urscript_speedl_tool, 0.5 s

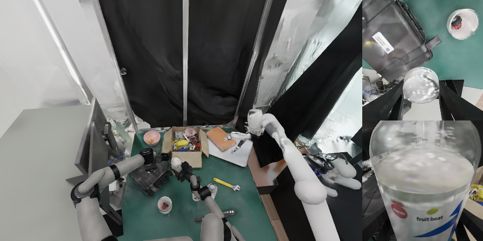R -51 1019 559, -71 16 69, 70 0 72, 63. L -198 937 506, -2 100 0, 26 1 -97, 40. Camera 1280, -2 72 69, 100 2 0

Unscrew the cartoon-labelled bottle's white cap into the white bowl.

speedl(in_tool([-0.003, 0.104, -0.081, -0.01, 0.00, 0.00]), a=5) # right
rq_move(114) # right
speedl(in_tool([0.033, 0.100, 0.057, 0.01, -0.09, 0.20]), a=5) # left
rq_move(173) # left
